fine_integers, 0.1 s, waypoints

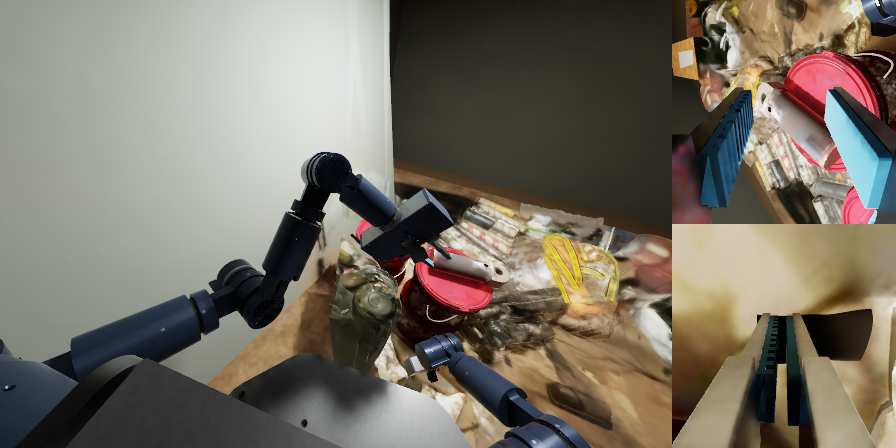R 480 -203 -359, 7 5 -100, -53 85 0, 4. L 504 -95 224, 19 -73 -65, -17 63 -76, 34. Base. Head 18 42. Camera 146 26 593, 71 23 -66, 31 -95 1
48021,-20277,-35917,-8363,29446,397,439,50353,-9455,22448,-3595,27411,-12525,3423,0,0,0,3126,7302

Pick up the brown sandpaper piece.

48019,-20565,-36097,-8312,29363,321,430,50358,-9455,22392,-3622,27475,-12464,3521,0,0,8,3113,7302
